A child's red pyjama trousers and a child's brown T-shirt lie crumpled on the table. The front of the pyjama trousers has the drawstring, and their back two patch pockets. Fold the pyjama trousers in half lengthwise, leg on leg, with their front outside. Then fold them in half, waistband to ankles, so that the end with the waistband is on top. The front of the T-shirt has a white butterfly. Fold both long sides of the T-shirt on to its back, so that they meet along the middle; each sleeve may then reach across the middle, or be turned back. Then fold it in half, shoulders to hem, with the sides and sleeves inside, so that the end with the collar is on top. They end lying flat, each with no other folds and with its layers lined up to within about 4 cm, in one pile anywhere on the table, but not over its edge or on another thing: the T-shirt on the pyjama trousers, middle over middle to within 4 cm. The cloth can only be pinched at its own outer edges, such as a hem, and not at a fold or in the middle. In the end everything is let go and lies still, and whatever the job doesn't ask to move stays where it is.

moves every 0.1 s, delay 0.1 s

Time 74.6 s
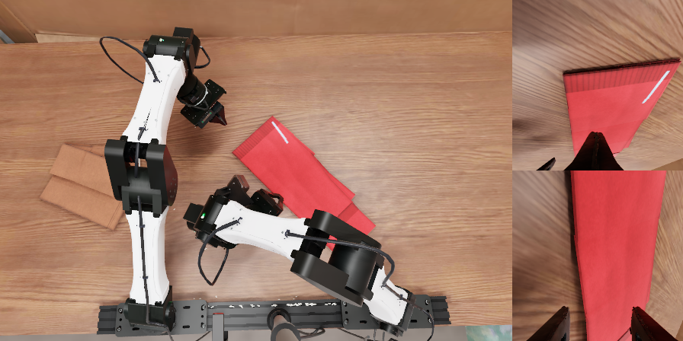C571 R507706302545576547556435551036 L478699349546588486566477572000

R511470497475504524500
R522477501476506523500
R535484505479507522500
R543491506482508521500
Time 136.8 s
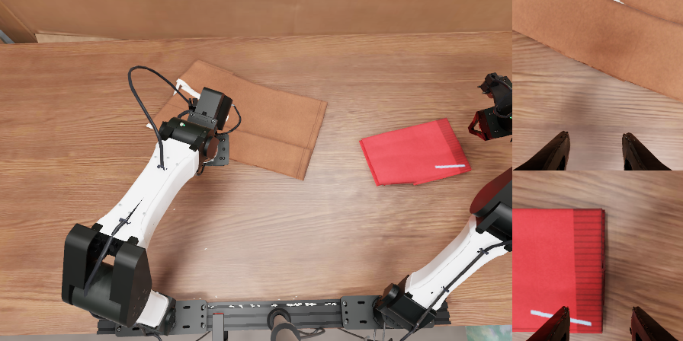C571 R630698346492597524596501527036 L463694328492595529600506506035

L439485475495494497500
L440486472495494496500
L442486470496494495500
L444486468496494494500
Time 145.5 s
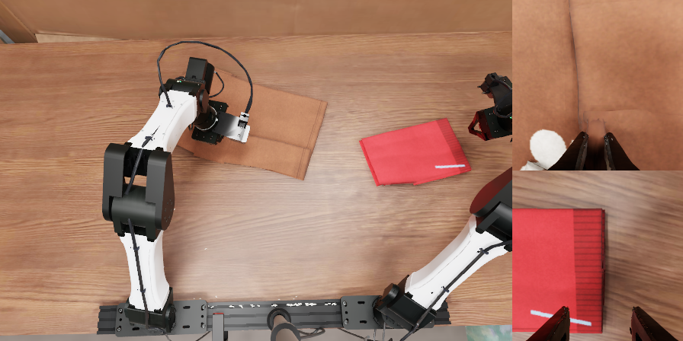C571 R630698346492597524596501527036 L476710349531593520474528408012

L504425478526494492490
L504433472521494493490
L503436470519493495490
L502437469516492496490
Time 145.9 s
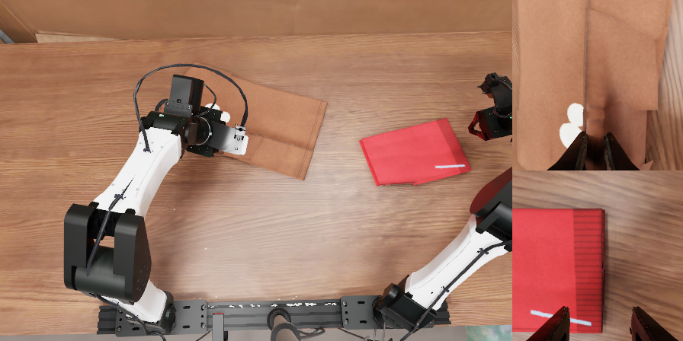C571 R630698346492597524596501527036 L478693339535584541480549415012

L501437468514491497490
L499439467512490497490
L497443464510489498490
L496446462508488498490
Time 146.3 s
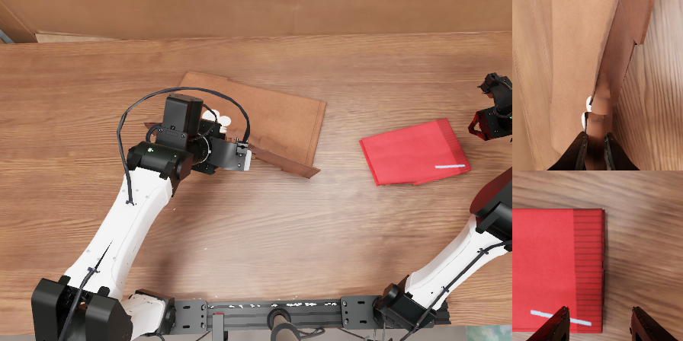C571 R630698346492597524596501527036 L479678327534579551486558420012

L496447461507488498490
L496448461507487498490
L496446461507487498490
L495443464509487497490
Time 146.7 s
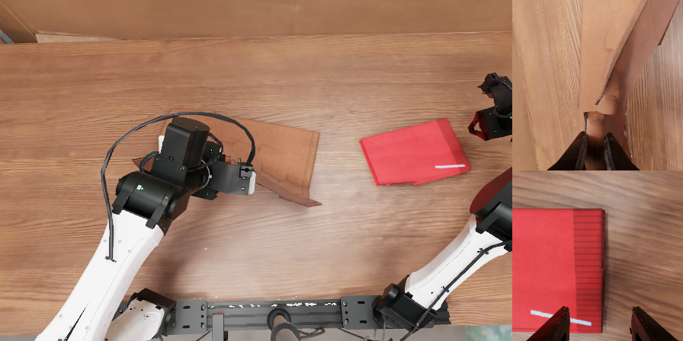C571 R630698346492597524596501527036 L480669311528581551489556418012

L495438468511487496490
L494440470511487495490
L494443471510488495490
L492448474509489495490
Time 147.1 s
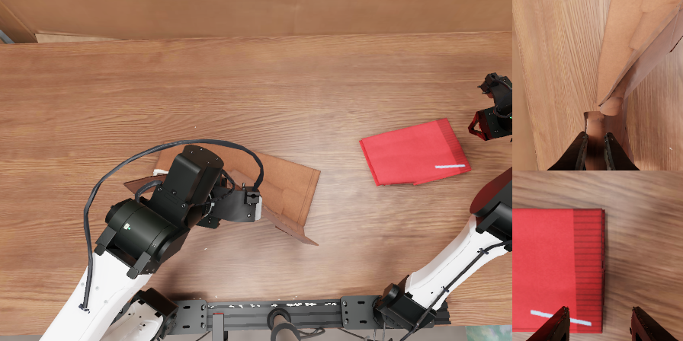C571 R630698346492597524596501527036 L481659297524581554493557418012

L492450476510490494490
L492452477510491494490
L492453476509492493490
L491454477509492493490
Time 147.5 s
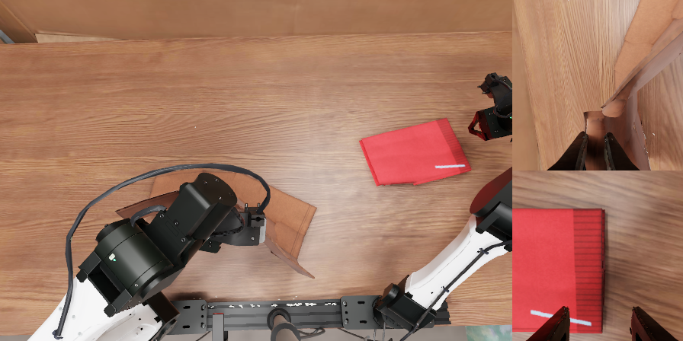C571 R630698346492597524596501527036 L482651287522581555493557418012

L491455478509492492490
L491456478509492492490
L491457479508491492490
L492465490508491491490
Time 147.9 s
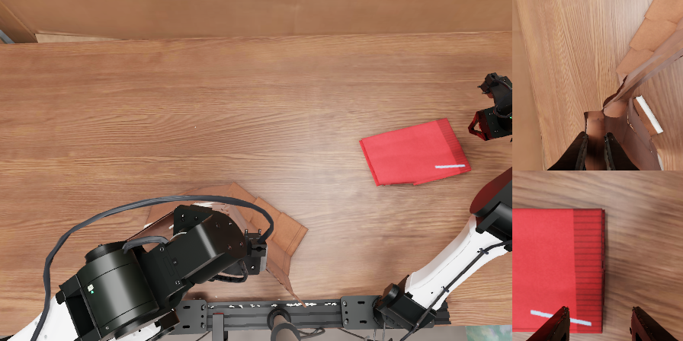C571 R630698346492597524596501527036 L481643277521581555490558419012

L493472501508490490490
L490478505507492491490
L490480504506494493490
L491481503505496493490
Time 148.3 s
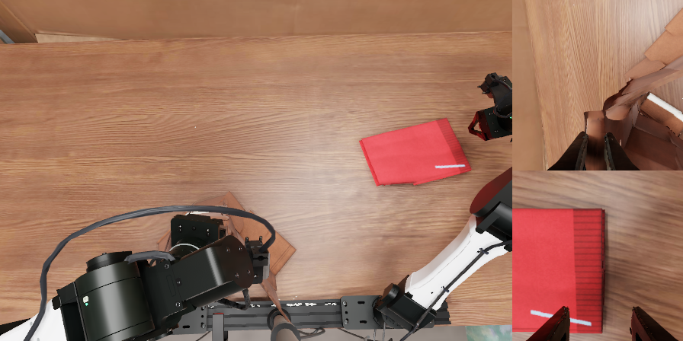C571 R630698346492597524596501527036 L482641276521579558496560420012

L491481503505496494490
L492485502504497495490
L493490501503498497490
L496495501
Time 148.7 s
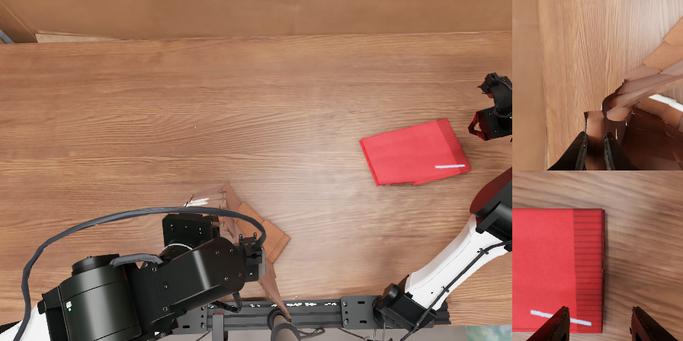C571 R630698346492597524596501527036 L480637277523575562502564423012

L498498500
hold
hold
hold
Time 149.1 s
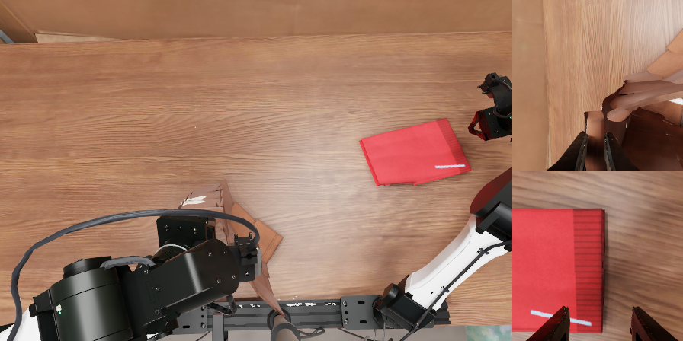C571 R630698346492597524596501527036 L479636277523575563502564423012

hold
hold
hold
hold
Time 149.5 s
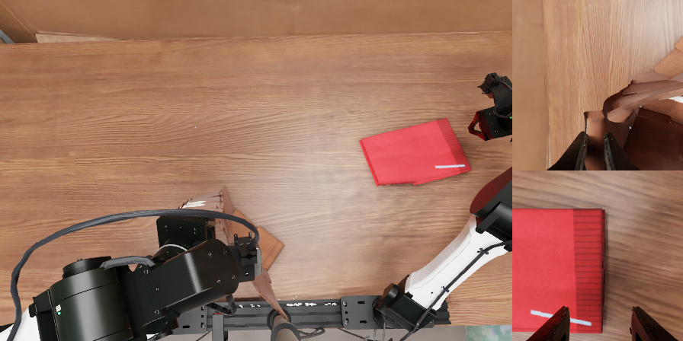C571 R630698346492597524596501527036 L479636277523575563502564423012

hold
hold
hold
hold
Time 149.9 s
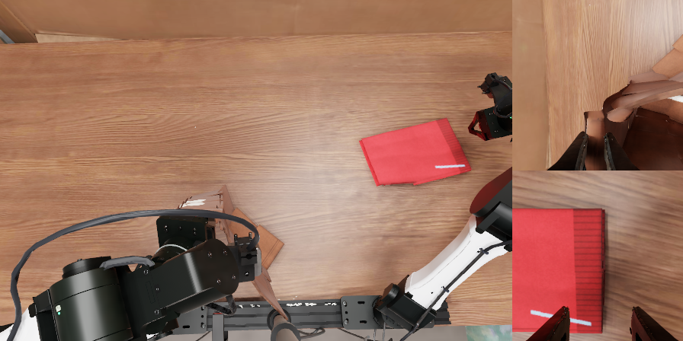C571 R630698346492597524596501527036 L479636277523575563502564423012

hold
hold
hold
hold
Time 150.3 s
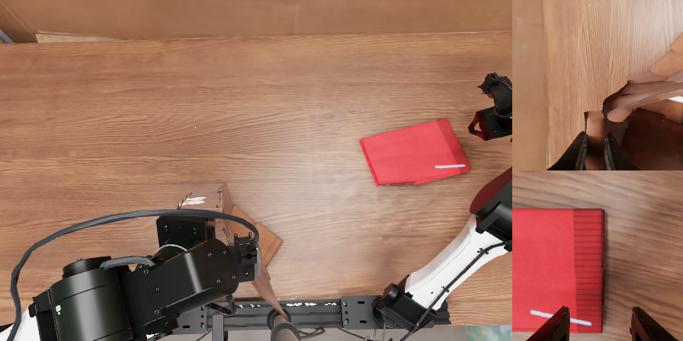C571 R630698346492597524596501527036 L479636277523575563502564423012

hold
hold
hold
hold
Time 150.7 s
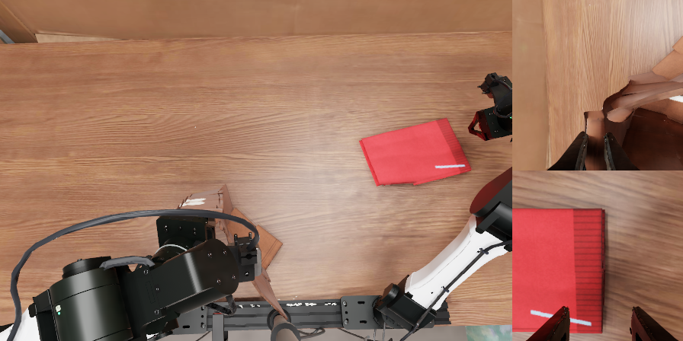C571 R630698346492597524596501527036 L479636277523575563502564423012

hold
hold
hold
hold
hold
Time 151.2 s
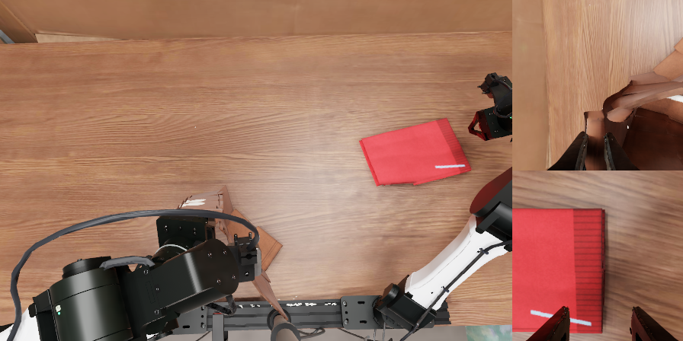C571 R630698346492597524596501527036 L479636277523575563502564423012

hold
hold
hold
hold
